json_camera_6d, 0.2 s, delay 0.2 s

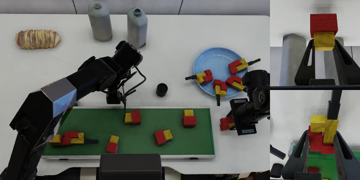R 309 104 850, -14 35 93, 12 94 -33, 35. L -68 -80 882, -2 -25 97, -100 0 -2, 28. Camera 865, 2 -35 -94
{"right": {"position": [0.309, 0.104, 0.850], "rotation": [0.983, -0.064, 0.173, 0.120, 0.935, -0.334], "gripper": 0.035}, "left": {"position": [-0.068, -0.080, 0.882], "rotation": [0.000, 0.968, 0.251, -1.000, 0.004, -0.015], "gripper": 0.028}}

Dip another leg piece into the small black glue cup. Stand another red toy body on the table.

{"right": {"position": [0.308, 0.112, 0.867], "rotation": [0.983, -0.062, 0.174, 0.119, 0.933, -0.340], "gripper": 0.000}, "left": {"position": [-0.069, -0.073, 0.899], "rotation": [0.000, 0.969, 0.248, -1.000, 0.004, -0.018], "gripper": 0.000}}
